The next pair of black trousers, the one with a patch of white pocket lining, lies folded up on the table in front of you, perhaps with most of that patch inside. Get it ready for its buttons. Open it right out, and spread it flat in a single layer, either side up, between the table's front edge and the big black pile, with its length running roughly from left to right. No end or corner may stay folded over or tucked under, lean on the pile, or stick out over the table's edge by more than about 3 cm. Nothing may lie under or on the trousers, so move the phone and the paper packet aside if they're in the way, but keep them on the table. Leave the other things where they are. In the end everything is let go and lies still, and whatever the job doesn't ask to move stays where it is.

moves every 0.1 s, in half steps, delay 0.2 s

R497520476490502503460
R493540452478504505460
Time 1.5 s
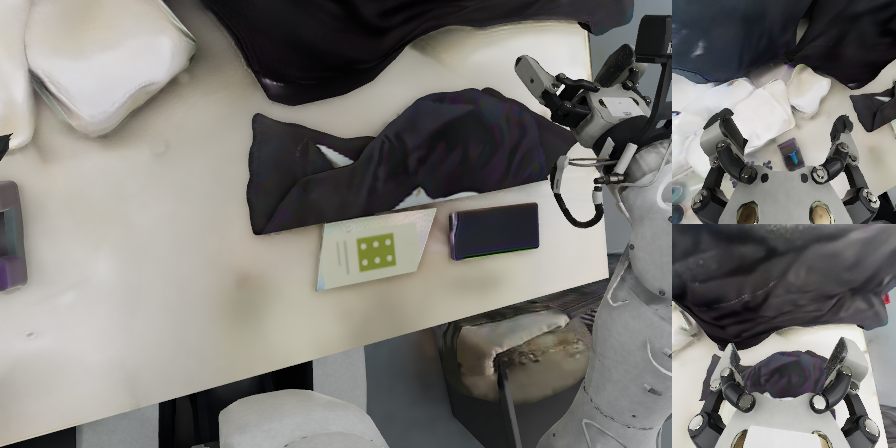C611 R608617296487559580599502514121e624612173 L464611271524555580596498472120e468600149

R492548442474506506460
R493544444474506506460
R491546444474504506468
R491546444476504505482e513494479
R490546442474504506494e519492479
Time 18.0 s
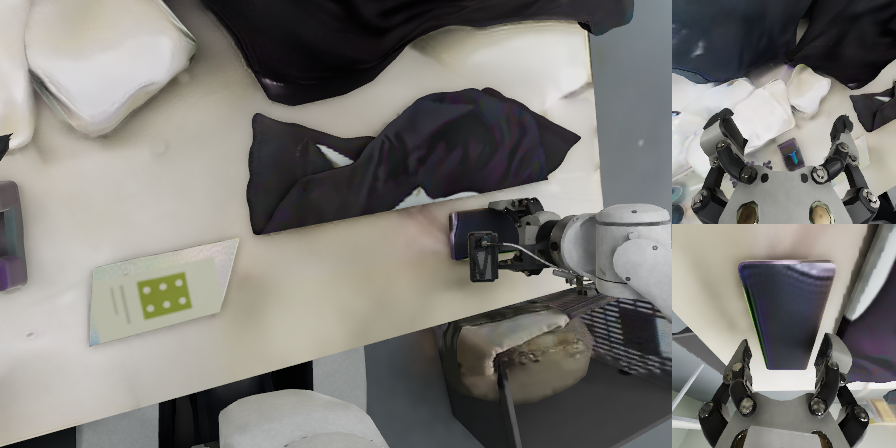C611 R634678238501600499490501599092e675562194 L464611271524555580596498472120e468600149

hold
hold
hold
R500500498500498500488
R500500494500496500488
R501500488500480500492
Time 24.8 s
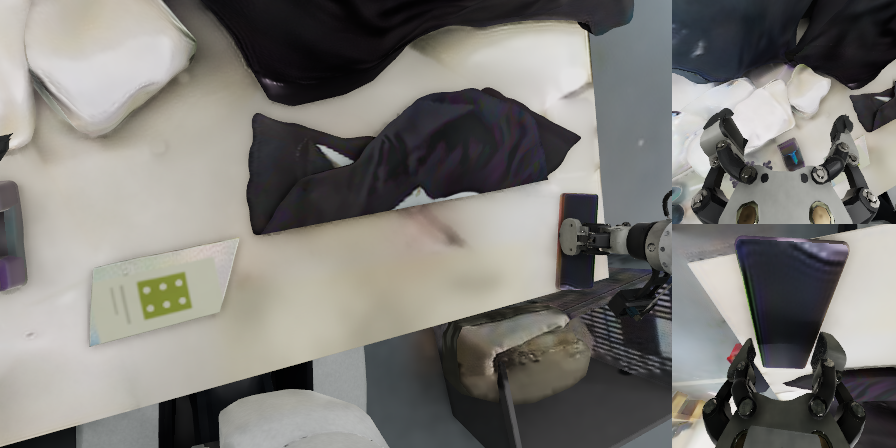C611 R679678236501600502400501495081e677544198 L464611271524555580596498472120e468600149

R502488500500500500510
R500476500500500500510
R483448517500518500506
R466426536502534500500e506466474
R449434555504538504500e497464510
R451452557502534502500
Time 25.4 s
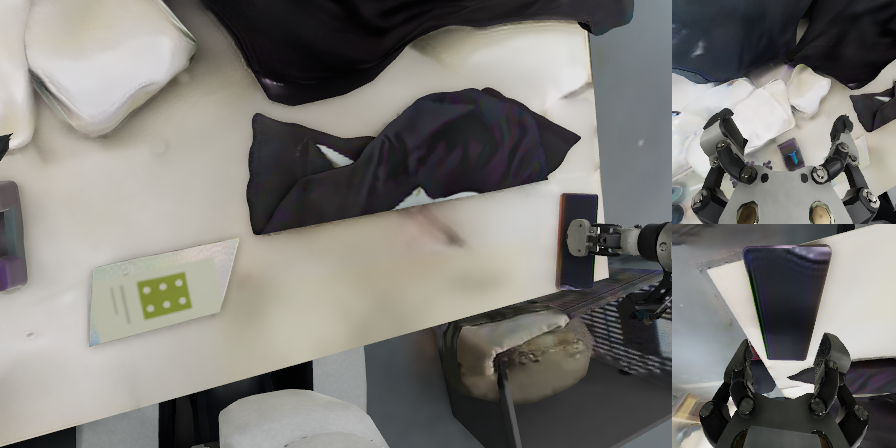C611 R677671236502600500400502505090e678542194 L464611271524555580596498472120e468600149

R468478532500518502500
R464494530498518502500
R454500537496532502500
R464498534498520502500
R466500530498520502500
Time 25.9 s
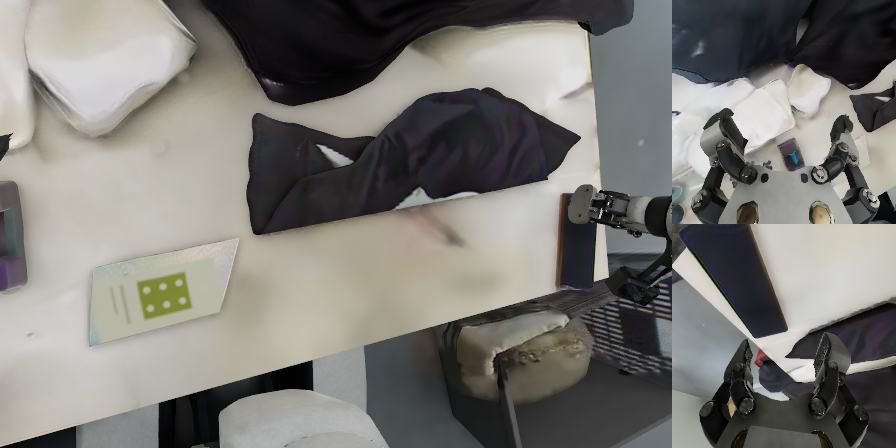C611 R668663246500600500405500530090e677538197 L464611271524555580596498472120e468600149

R456500539496530500500
R462500534498520500500
R462502534498520502500
R456502539496532502500
R462500536500520502500
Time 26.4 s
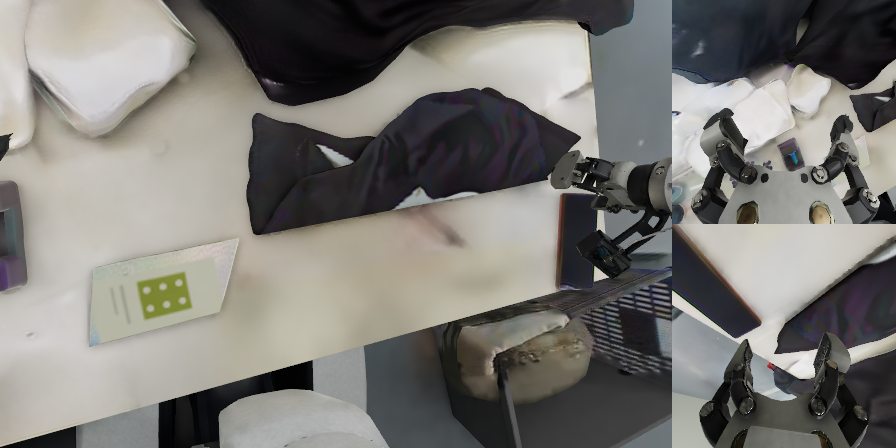C611 R656662256498600498415499553090e673539208 L464611271524555580596498472120e468600149

R462502534498520502500
R456502539496532500500
R462500536500520500500
R462502532498520502500
R454502541496532502500
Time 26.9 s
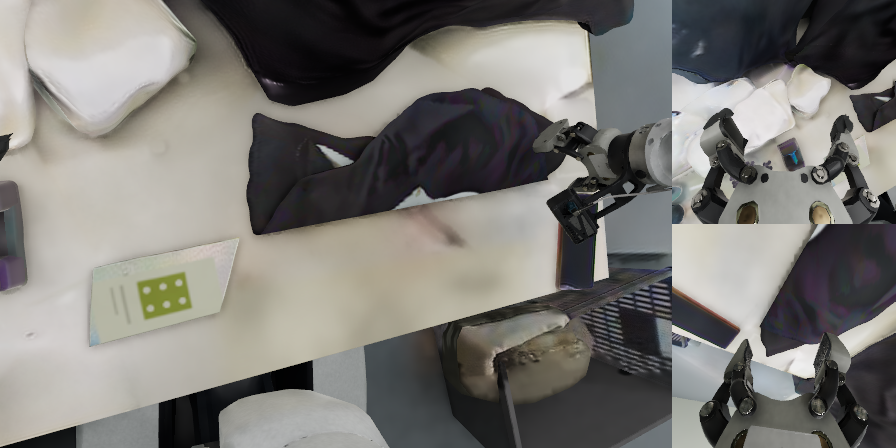C611 R645662266496600497431499572090e669542216 L464611271524555580596498472120e468600149

R460500537500522502500
R462502532498522502500e472502536
R456502539496534502500e463502544
R470500534500520500500
R470504532500518500500
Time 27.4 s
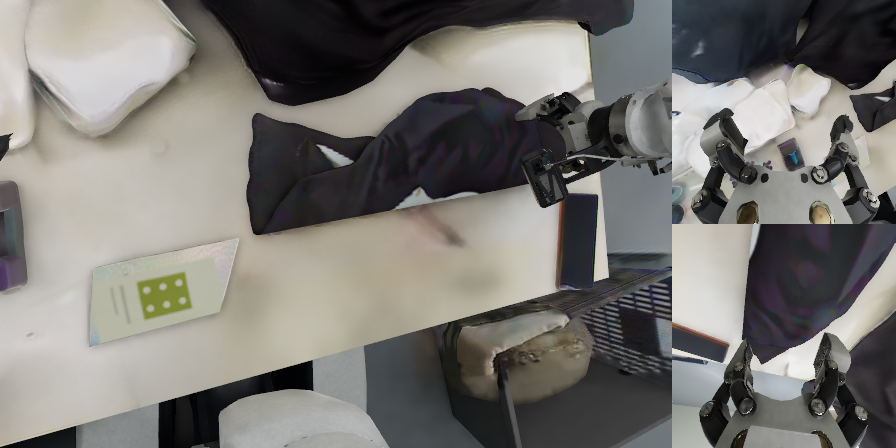C611 R635662275493600496451500587090e663545224 L464611271524555580596498472120e468600149

R460508537498524500500
R454506539498520502500e458504539
R466508530498516502500e462500534
R480508527500514498500
R481508523502512500500
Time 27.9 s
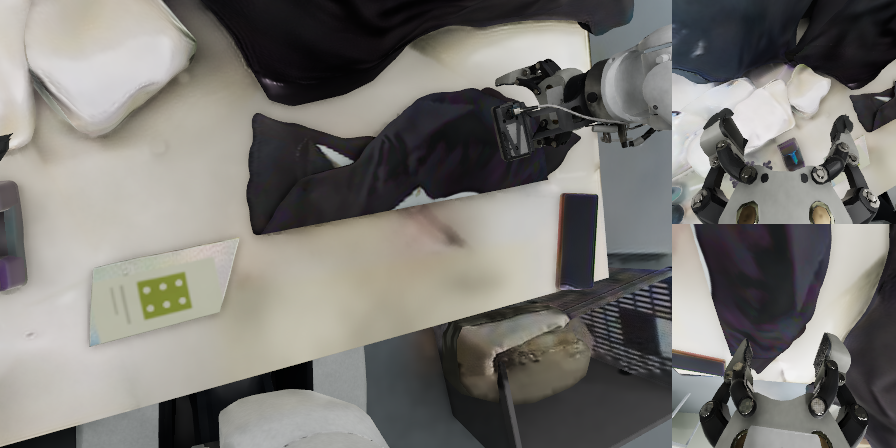C611 R625663284490599496469501595090e655546232 L464611271524555580596498472120e468600149

R481508517500508500500
R485508515500508500500e475498518
R485506513500506500500e477494517
R493504510500504500500
R493502512502504500500
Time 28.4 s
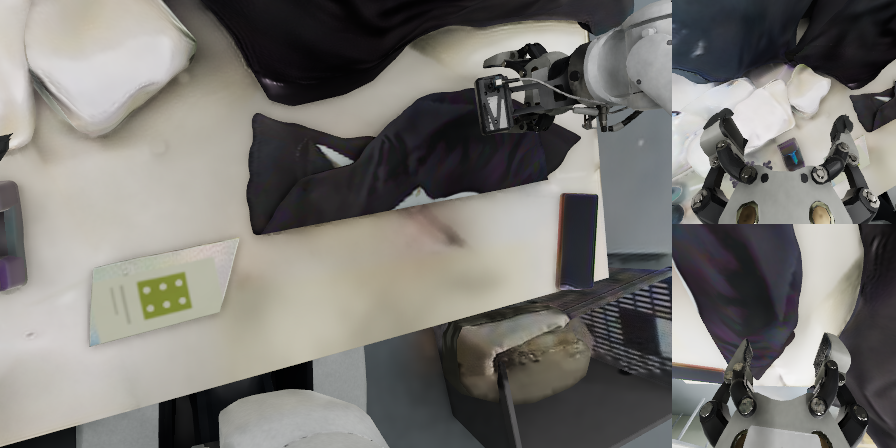C611 R620664289489599497478501598090e650547236 L464611271524555580596498472120e468600149

R491504511500506500500
R489504509
R494504504e485494509
Re490492507
hold
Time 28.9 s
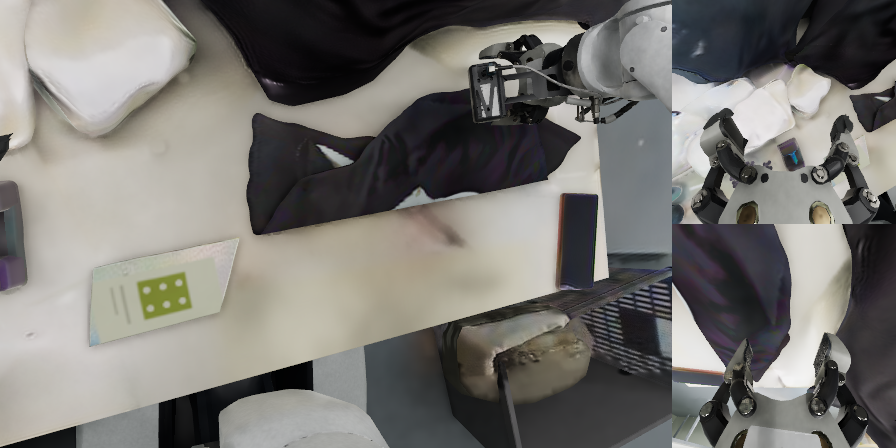C611 R618665291489599497482501598090e647547238 L464611271524555580596498472120e468600149

R500498504
hold
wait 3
R504508502498502500461
R508516502494502498461
R510522497492500498473
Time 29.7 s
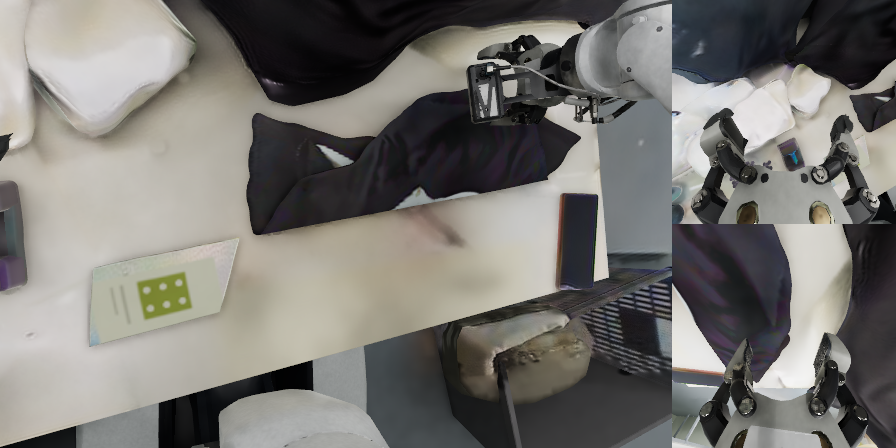C611 R618665292490599497483501598084e645547239 L464611271524555580596498472120e468600149

R508524498492500498491
R508524498494500498500e471516514
R504522498e473510512
R506518498496500498500
R504516498
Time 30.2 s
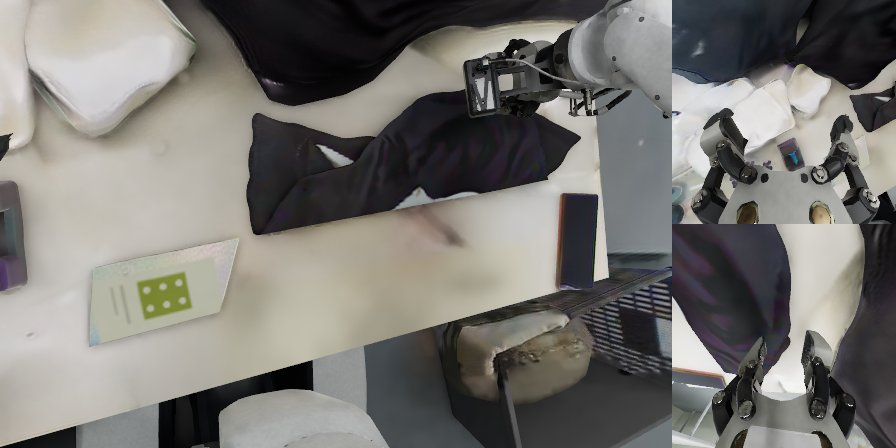C611 R619669292490599492483506598051e640551241 L464611271524555580596498472120e468600149

R500518496
R500518494
R500516494
R500510494e488500505
R500506496e490496505
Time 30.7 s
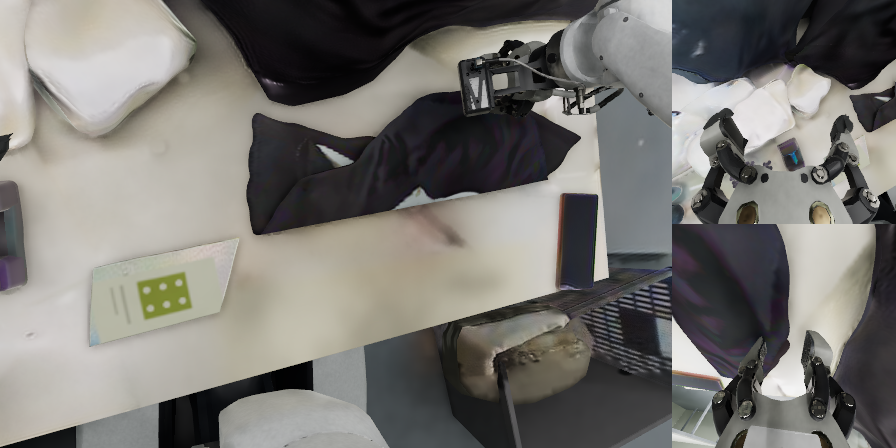C611 R620673292491599491484507598051e637554242 L464611271524555580596498472120e468600149

R502504496
R502504494
R502504494
R500504494
R500502494
R500502494
R500502496
hold
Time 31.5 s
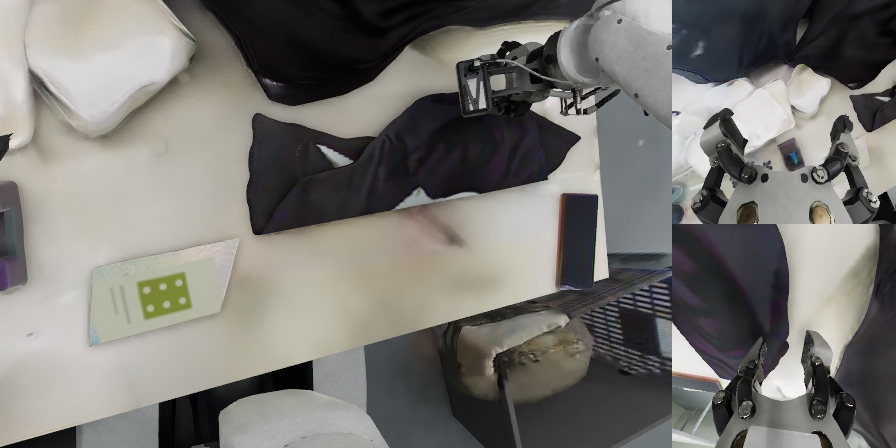C611 R620674292491599491483507598051e636554243 L464611271524555580596498472120e468600149

hold
R500502498500500500460
R500500498500500500460
R500500500500500500462
R500498506502500500481
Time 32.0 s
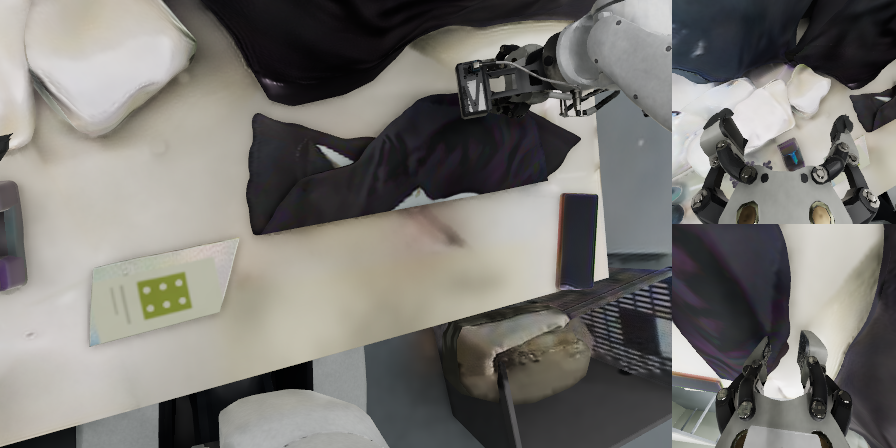C611 R620674291491599490483508598029e636554243 L464611271524555580596498472120e468600149

R500498506502500500487
R500498504502500500488
R500498504502500500488
R500496504
hold
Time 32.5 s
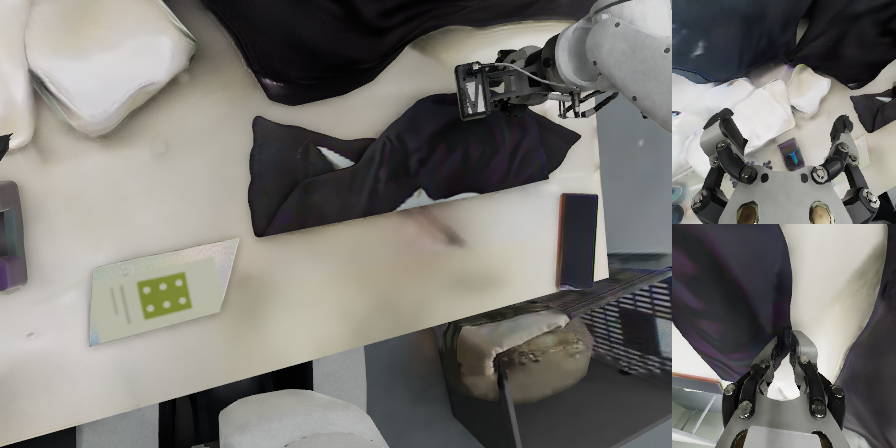C611 R620674291491599491483508598013e636554243 L464611271524555580596498472120e468600149

hold
hold
hold
hold
hold
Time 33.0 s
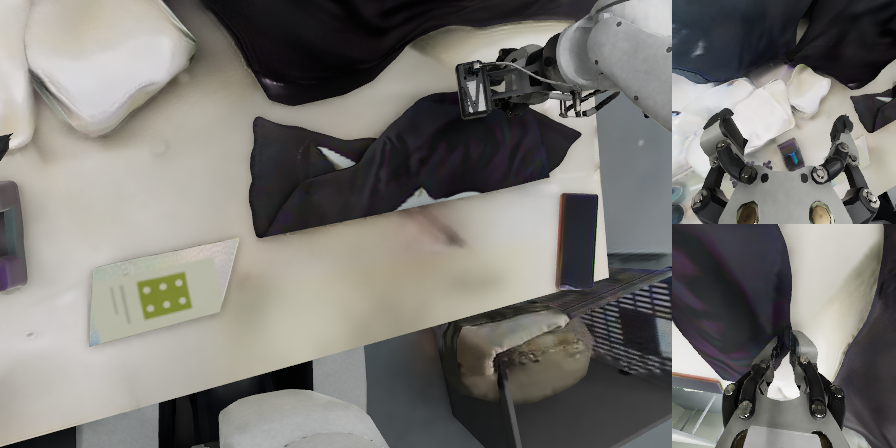C611 R620674292491599491483507598013e636553243 L464611271524555580596498472120e468600149

hold
hold
hold
hold
hold
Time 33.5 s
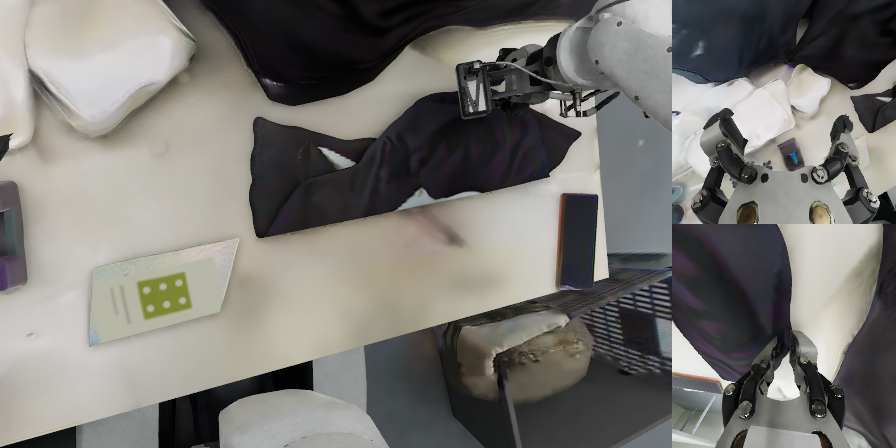C611 R620674292491599491483507598013e637552242 L464611271524555580596498472120e468600149

R501466490512500501490
R503430484524500505490
R502408472526500506490
R502410466528498506490
R503418454531498508490
R505422446531500508490e598462394
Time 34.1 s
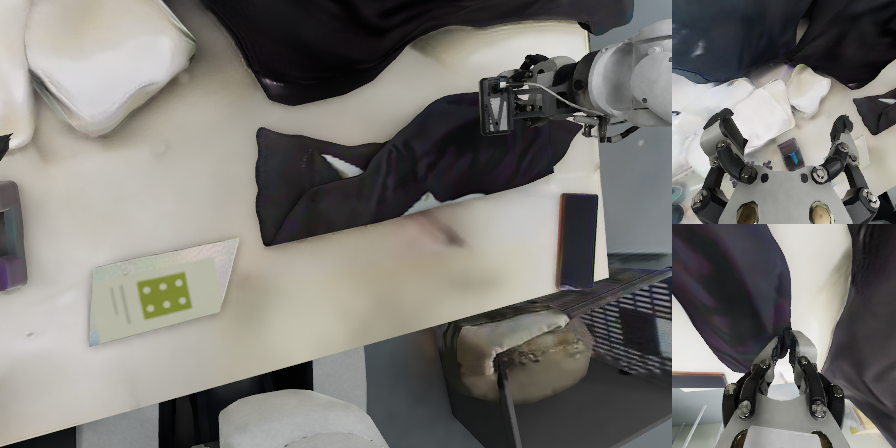C611 R621663290489599506484492598012e648540237 L464611271524555580596498472120e468600149

R506432436528500506490e595484378
R504438432531500508490
R504452430527500508490
R504462430525502509490
R501474448518502507490
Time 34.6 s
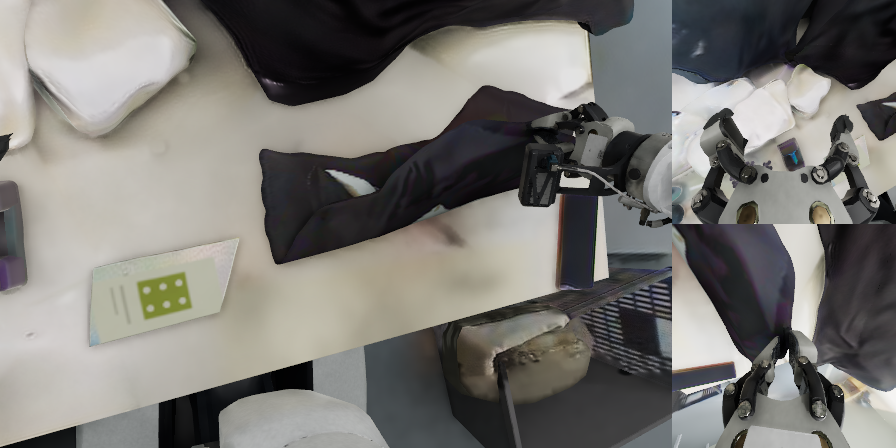C611 R624644275485592536483462591012e672534205 L464611271524555580596498472120e468600149

R497480446519502509490
R502478442525502509490e462664276
R514486439521508509490e451598317
R520502429516508507490
R510504429522500505490
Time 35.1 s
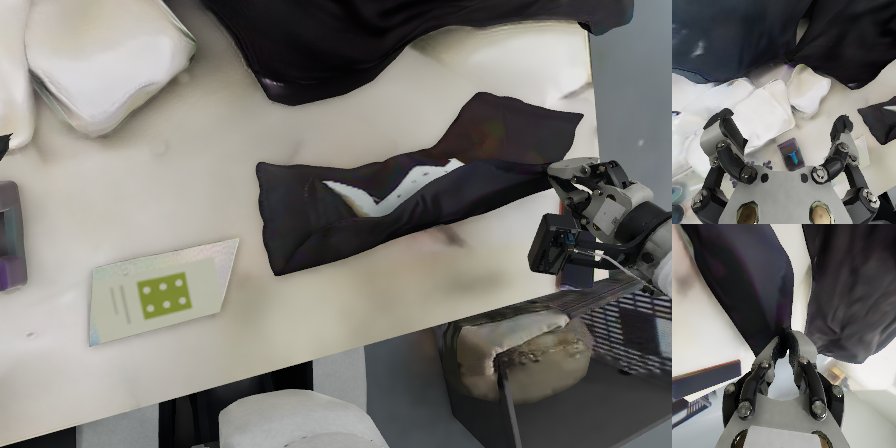C611 R625637262480582554484443581012e676559163 L464611271524555580596498472120e468600149

R510512431514502503490
R510522429512502503490
R510524427518500505490e468452438
R510530431512500505490e477456457
R510542429508500503490
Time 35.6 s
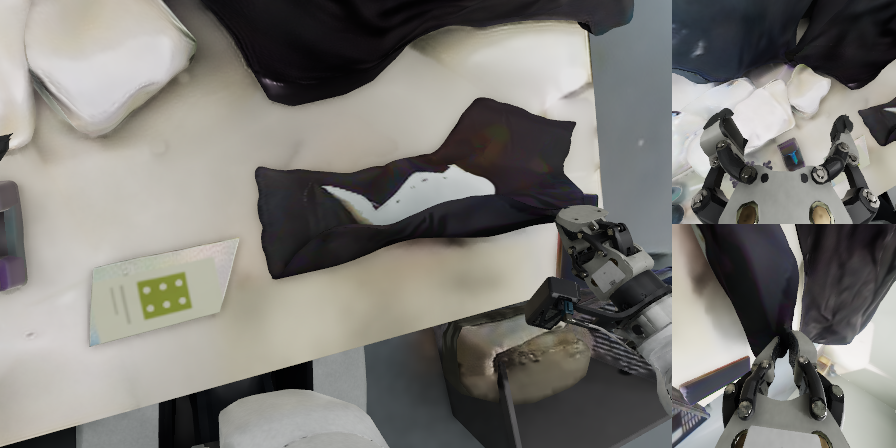C611 R628636248478568570488427567012e665558136 L464611271524555580596498472120e468600149

R510542431512500503490
R510542437506502502490
R510548441502502502490
R509554443e502500502
R509552449498500500490e504502506
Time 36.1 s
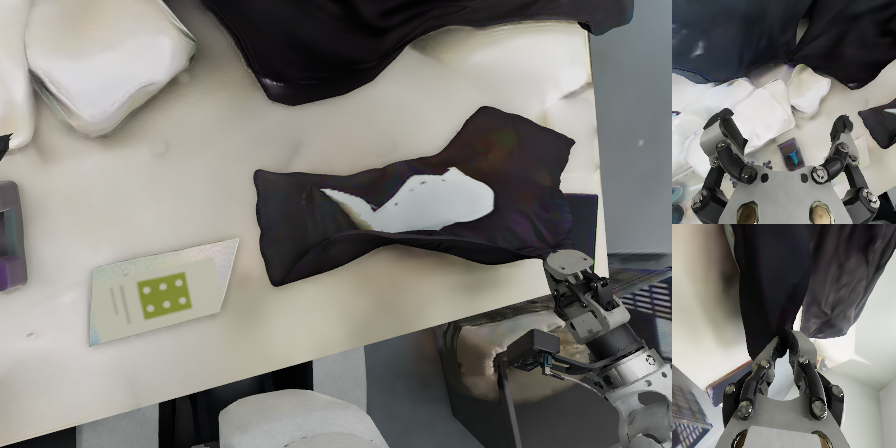C611 R630644234476558578490418557012e659553128 L464611271524555580596498472120e468600149

R507552455500500500490
R506554462
R504544472
R503536480
R503534484
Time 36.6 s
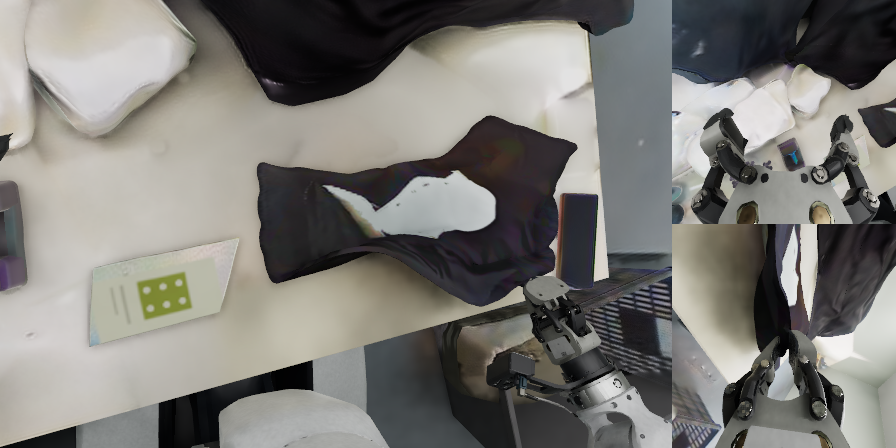C611 R632655224476556579490417555011e658555128 L464611271524555580596498472120e468600149

R503536482e505518510
R503526486e507510510
R501524488
R501520490
R501520490
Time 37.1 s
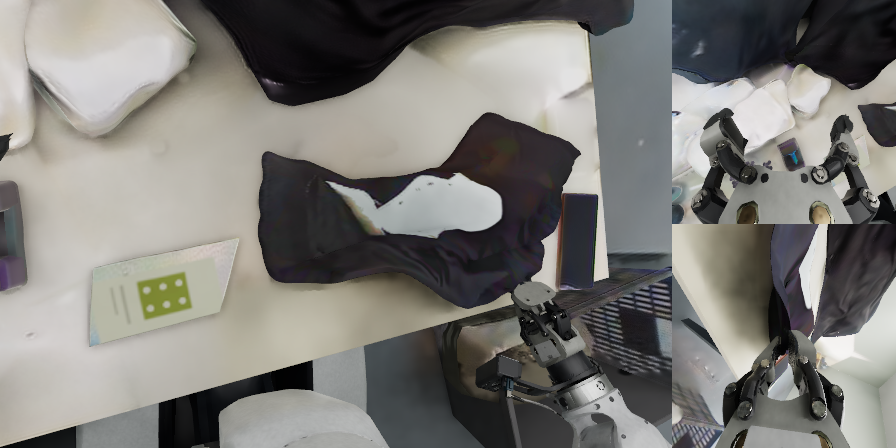C611 R632661221476556580491417555010e658559129 L464611271524555580596498472120e468600149

R501520490
R500518492
R500518492
R500518492
R500514492
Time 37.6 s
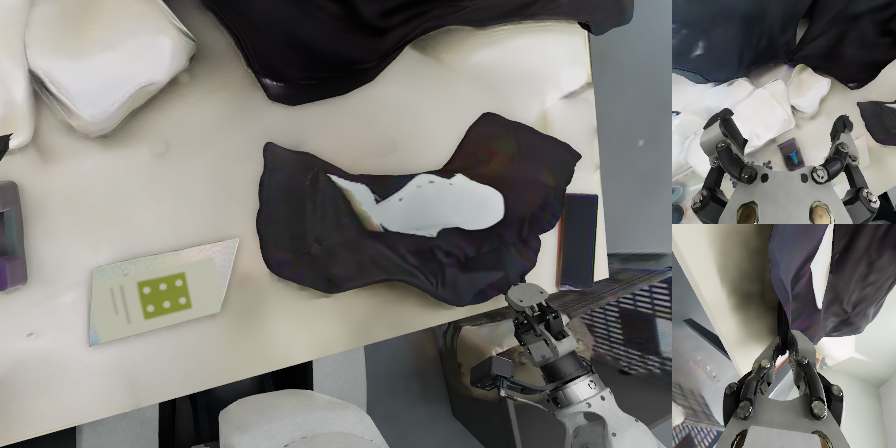C611 R632665220476556580490417555010e658562129 L464611271524555580596498472120e468600149

R500508492
R500504494
R500504494
R500504494
R500504494
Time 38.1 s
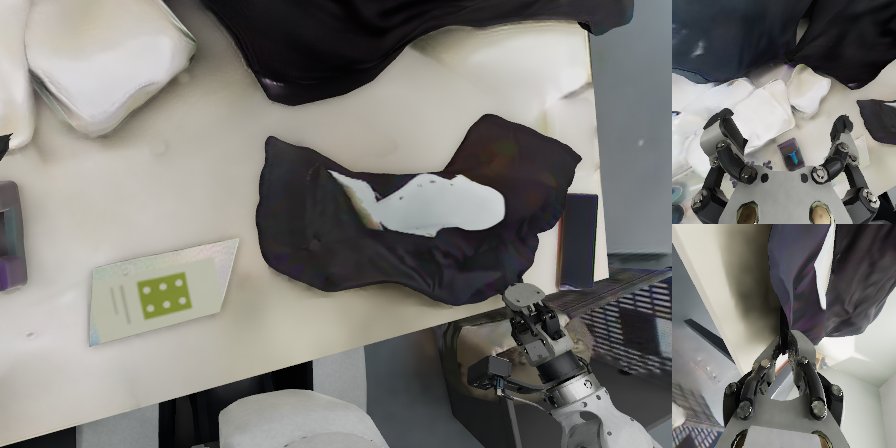C611 R632667220476556580491417555010e657563129 L464611271524555580596498472120e468600149

R500504494
R500504494
R500504496
R500504498
R500502498
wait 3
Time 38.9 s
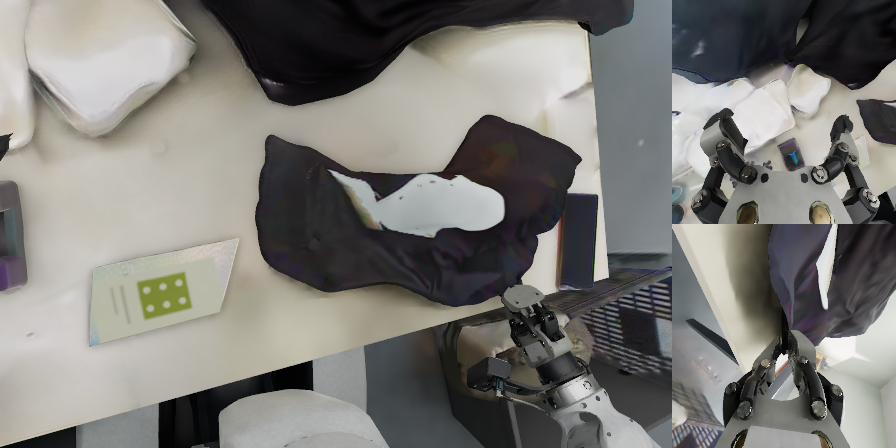C611 R632667219476556579490418556009e657563129 L464611271524555580596498472120e468600149

R499504490506500502492
R499508480512500501492
R501510478512500501492
R501508482510500501492
R501506486508500502492
R502504492
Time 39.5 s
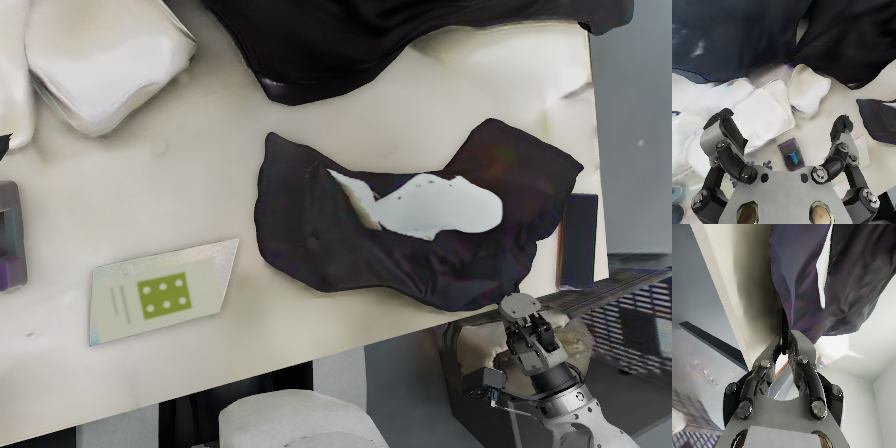C611 R632668215475550583491414550009e655565128 L464611271524555580596498472120e468600149

R502502494504500500492
R502502492506500500492
R501504490508502502492
R501504490506502502492
R500502494
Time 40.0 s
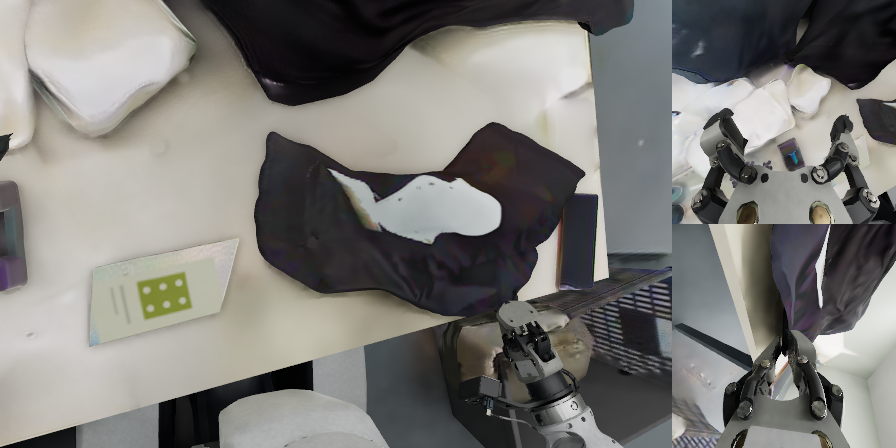C611 R632669212475546585492411546009e653567127 L464611271524555580596498472120e468600149

R500500500
hold
hold
hold
R499500516496500498492
R498500532492500498492
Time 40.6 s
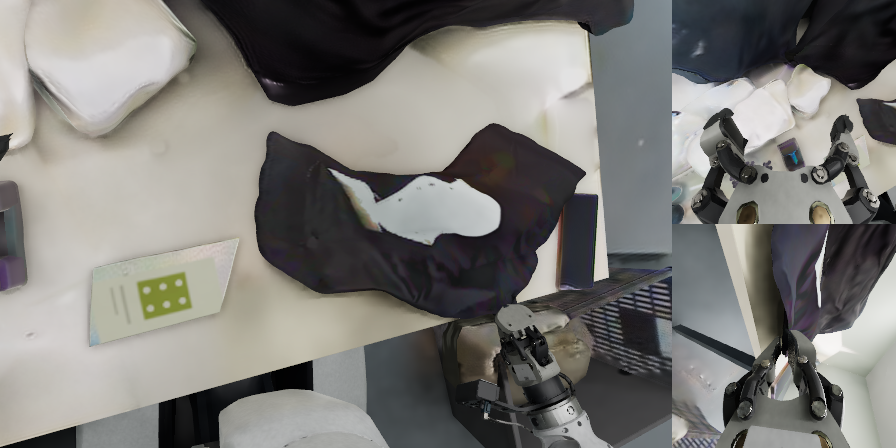C611 R632670211475545586493411544009e652568127 L464611271524555580596498472120e468600149

R500496526
R501494524496500498492
R502496526494500498492
R502496526494500498492
R501496516
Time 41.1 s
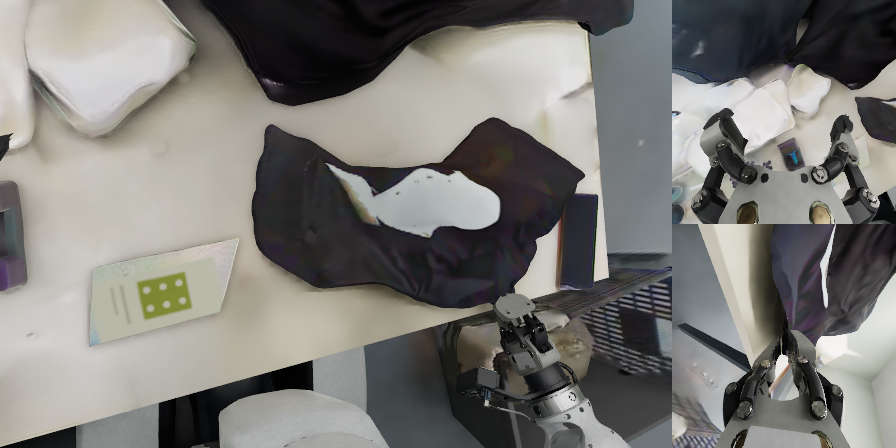C611 R631670216475550583492414550009e654568128 L464611271524555580596498472120e468600149

R501498514496500498492
R503498516
R503498518496500498492
R503498518496500498492
R501498520496500498492
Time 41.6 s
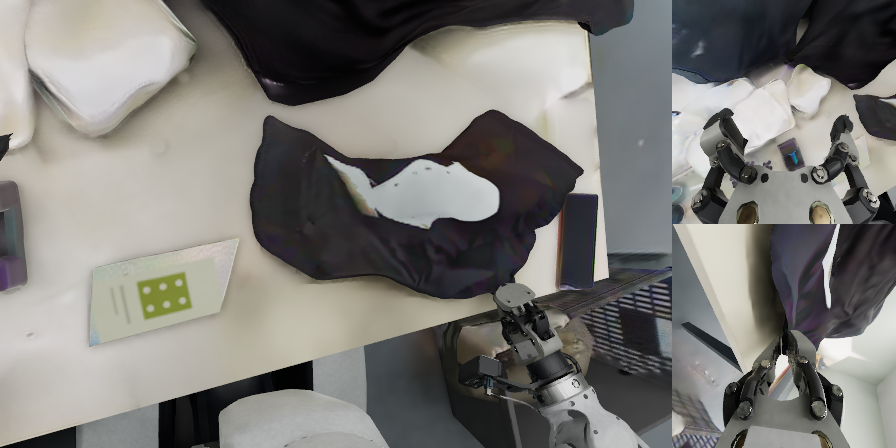C611 R631670219475554581491416553009e656567129 L464611271524555580596498472120e468600149

R503498514
R502498508
R504498504
R504498504
R504498504
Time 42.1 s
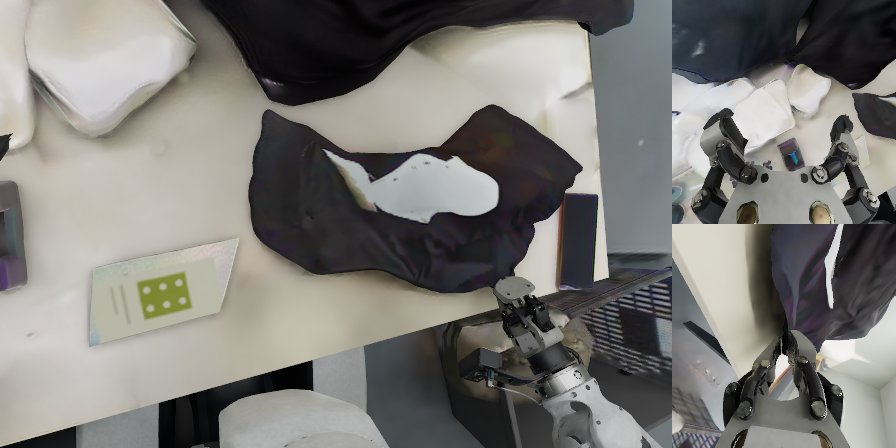C611 R631670222475556579490417555009e657567130 L464611271524555580596498472120e468600149

R504498504
R504498504
R502498502
hold
hold
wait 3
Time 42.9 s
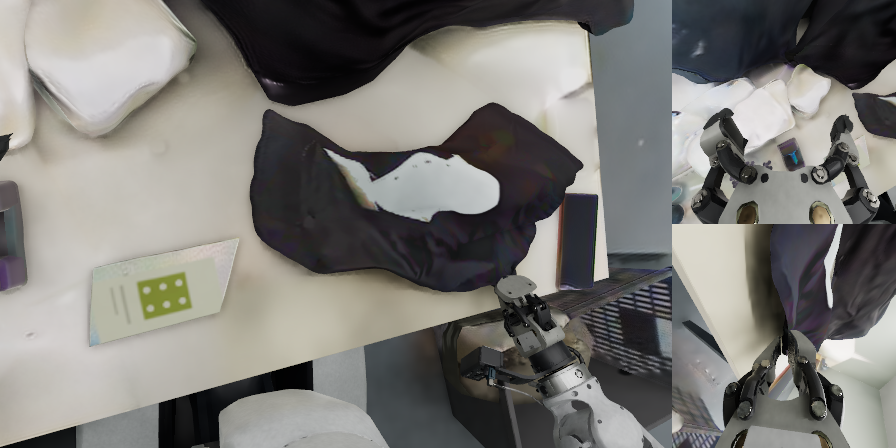C611 R631670222476556579490417555009e657567131 L464611271524555580596498472120e468600149

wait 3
R500500500500500500528
R500500500500500500528
R498500500500500500522
R498500502500500500505
hold
hold
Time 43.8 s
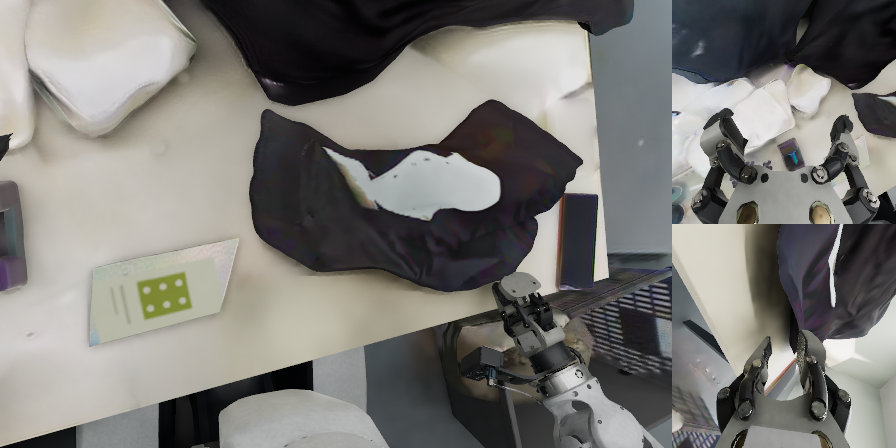C611 R632670222476556579490417555035e657567130 L464611271524555580596498472120e468600149

hold
R505490482
R510480461
R513476449
R513474449
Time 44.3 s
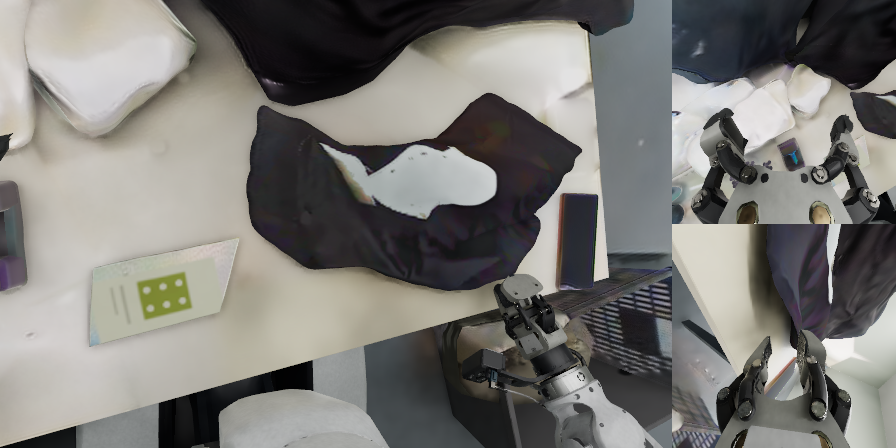C611 R632668220476555580490417555035e657565130 L464611271524555580596498472120e468600149

R510466459486500499500
R506460470472500496500
R499448484468498494500
R495444488466498494500
R493442490466498494500e515410519
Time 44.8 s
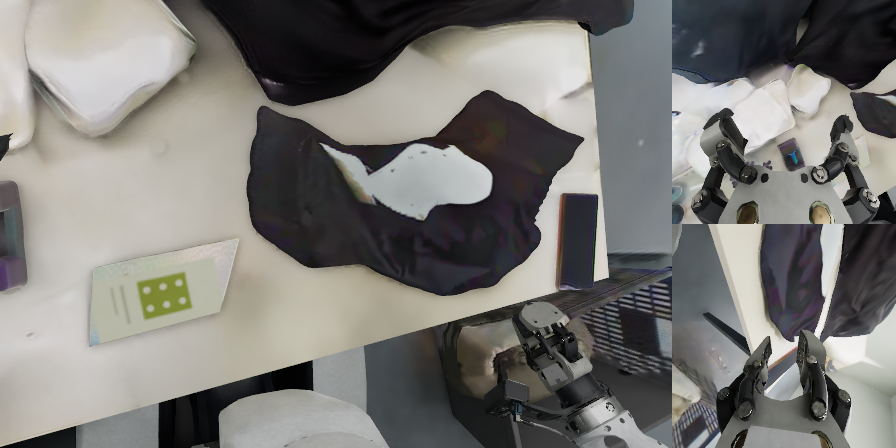C611 R634660211478566572489425565035e659549128 L464611271524555580596498472120e468600149

R496440492466500494500e507418518
R496464494480498497500
R498486500
R502500496
hold
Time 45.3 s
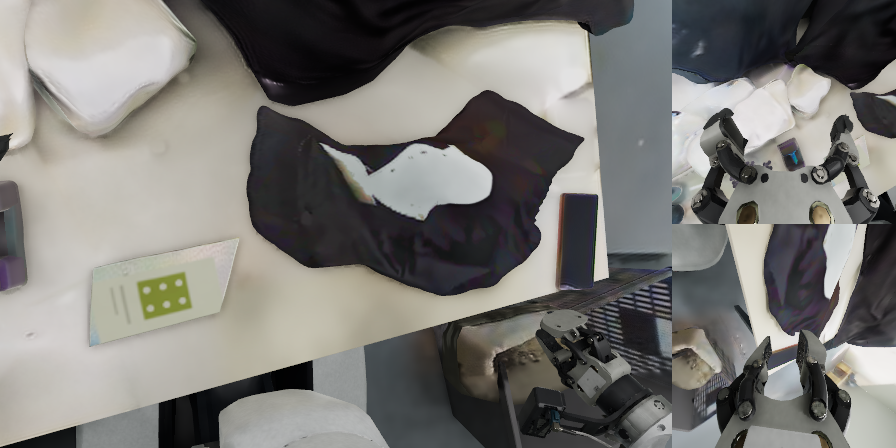C611 R633649209480582553486444581035e662532131 L464611271524555580596498472120e468600149

hold
R498506526490500497472
R495508556482502495472
R489498587486500495483
R492496563492498497500
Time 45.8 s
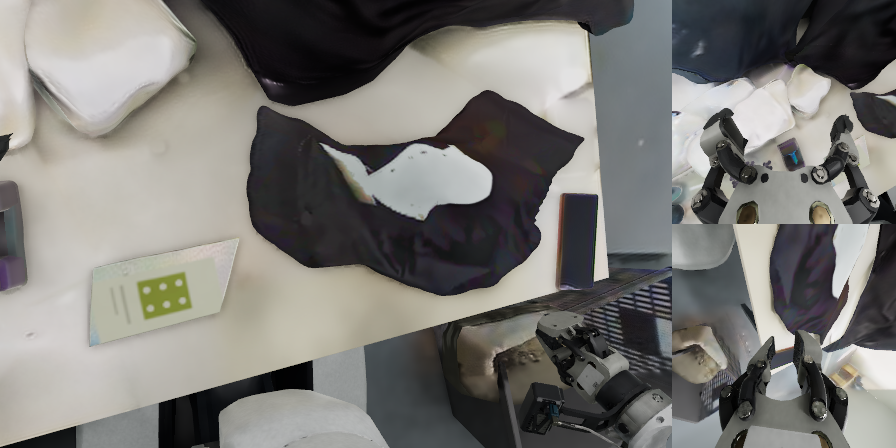C611 R634651211482586547486450586017e664534133 L464611271524555580596498472120e468600149

R492498563492498497500e538532564
R494506566484500493500e548536589
R493502583484496493500
R496500560490498495500
R498500562492500495500
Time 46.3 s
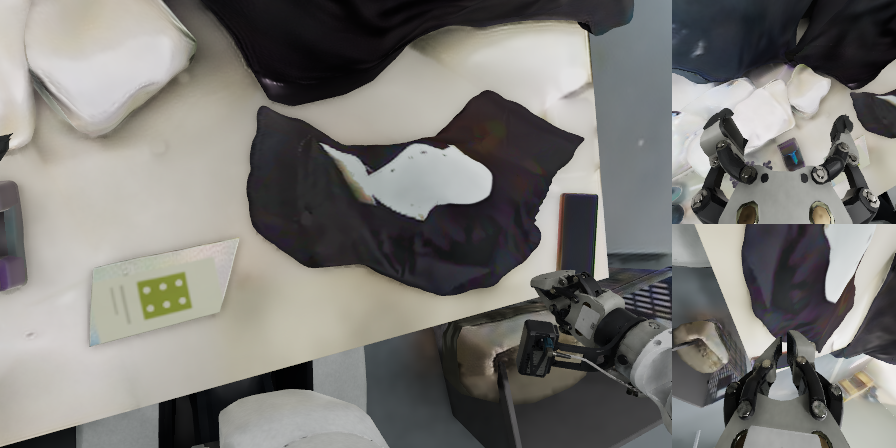C611 R632652226486593533485465592006e674544150 L464611271524555580596498472120e468600149

R496506564484500495500
R497504580482498493500
R500502560490498493500
R500504560490498493500
R498512562480500493500
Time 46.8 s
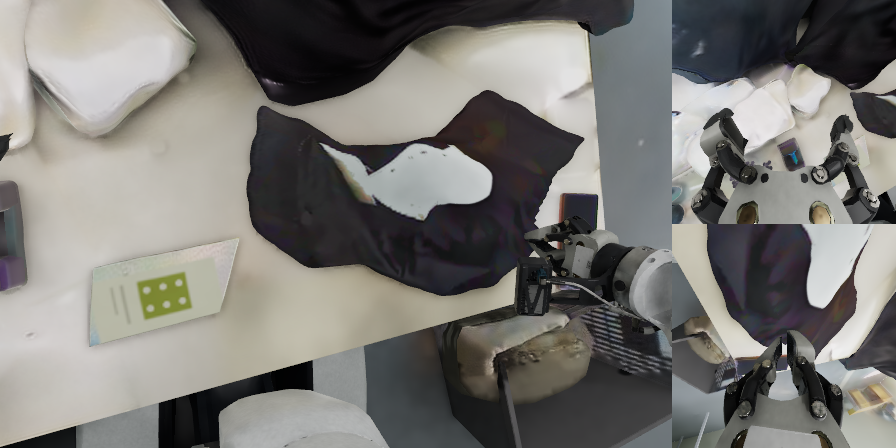C611 R630653241490597520484479596006e679548176 L464611271524555580596498472120e468600149

R497510582479500491500
R499506554490500493500
R502528536496498494500e481512553
R501554524492500498500e477522555
R501542516494500498500
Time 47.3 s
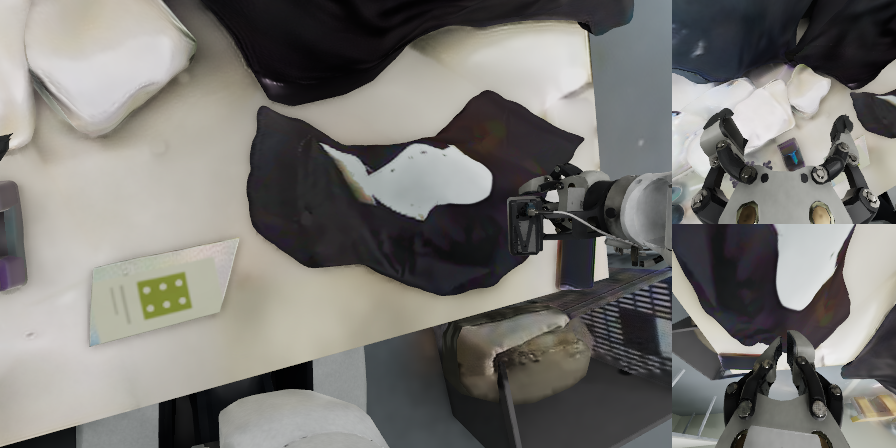C611 R629656255495600507484493598006e676546201 L464611271524555580596498472120e468600149

R502538506
R500540502498500500500
R502540498
R504534500
R502528498
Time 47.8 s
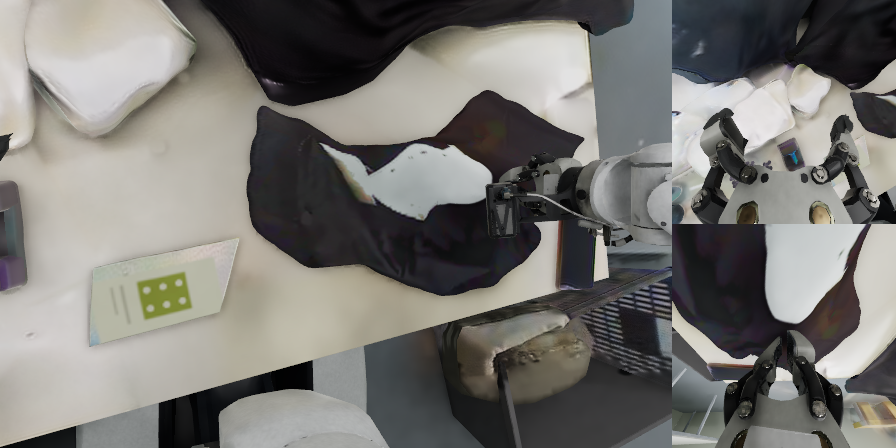C611 R629666257495600503483496599006e672550209 L464611271524555580596498472120e468600149

R502524498
R502514498
R502512500
R502514500
R502518500
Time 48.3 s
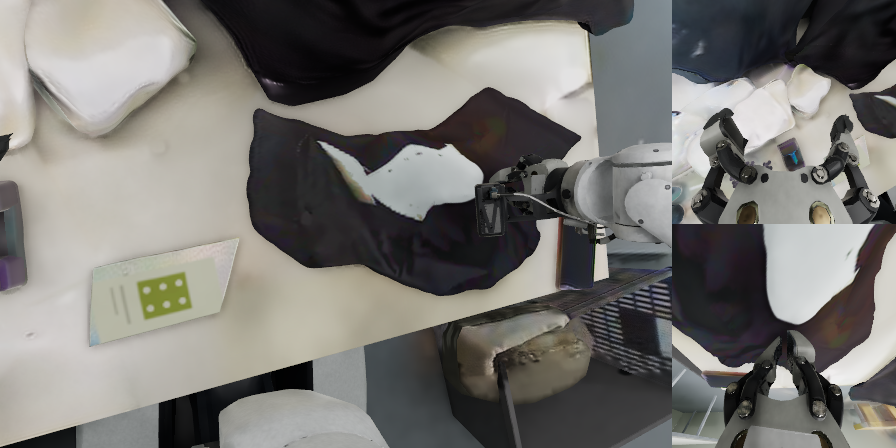C611 R629672257495600502483497599006e670552212 L464611271524555580596498472120e468600149

R502518500
R502516500
R504510500
R504506498
R504506498
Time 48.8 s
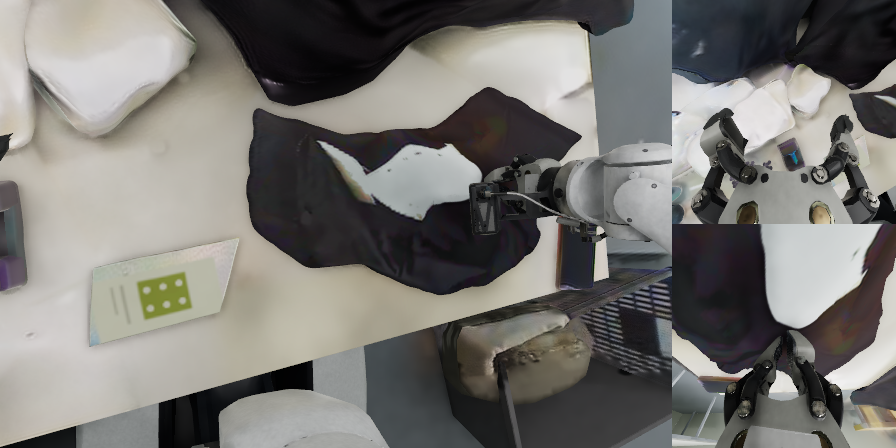C611 R629675257495600503483497599005e669554214 L464611271524555580596498472120e468600149

R504506498
R504504498
R504504498
R504504498
R504504498
R504504498
R504504498
R504504498
R504504498
R504504498
R504470498498500498525
R504434498498500498525
R494410498504502502516
R488404497506504504500
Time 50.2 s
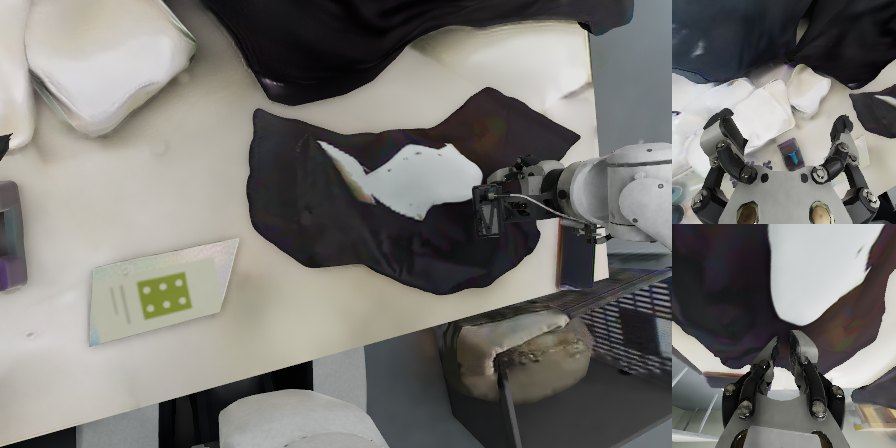C611 R630671256496600501483499599020e671552211 L464611271524555580596498472120e468600149

R479404479509506509500
R474404474513508511500
R472404462513510513500
R470404464513510513500
R481442481508506507500
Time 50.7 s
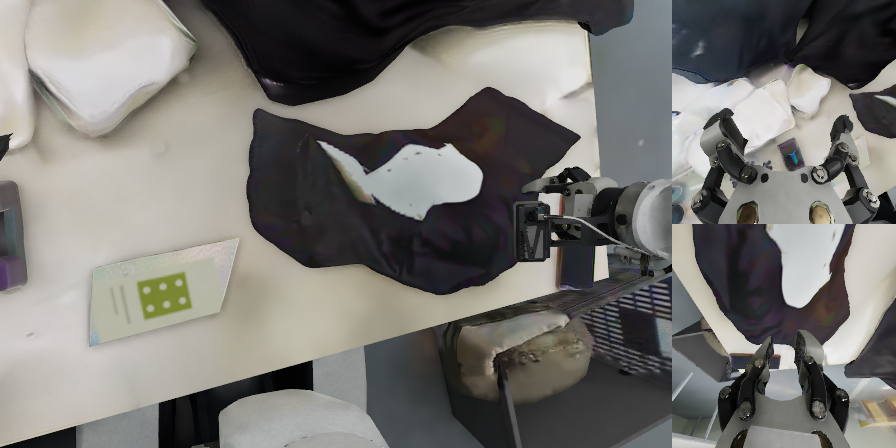C611 R626648251491599507489492599029e678546195 L464611271524555580596498472120e468600149

R494478498
R500496504
hold
hold
hold
